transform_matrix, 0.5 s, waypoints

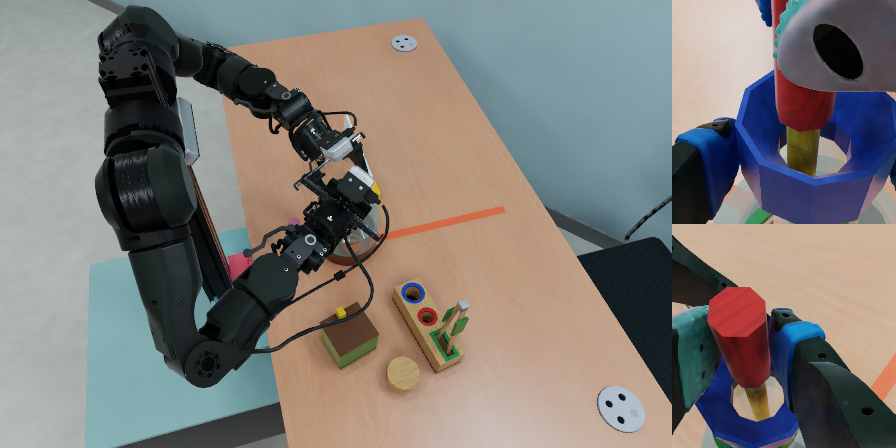R 311 -54 269, 69 69 -23, 62 -72 -31, 16. L 306 -35 223, 44 -72 -54, -89 -41 -17, 50. Camera 122 -561 922, 15 55 -82, 96 -27 0
right matrix: 0.378 0.617 0.690 0.311 -0.073 -0.723 0.687 -0.054 0.923 -0.310 -0.228 0.269; gripper: 0.016
left matrix: 0.100 -0.894 0.437 0.306 -0.563 -0.414 -0.716 -0.035 0.820 -0.174 -0.544 0.223; gripper: 0.050

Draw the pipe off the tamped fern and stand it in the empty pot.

right gripper: 0.000
left matrix: 0.096 -0.892 0.442 0.307 -0.545 -0.419 -0.726 -0.036 0.833 -0.171 -0.526 0.227; gripper: 0.009
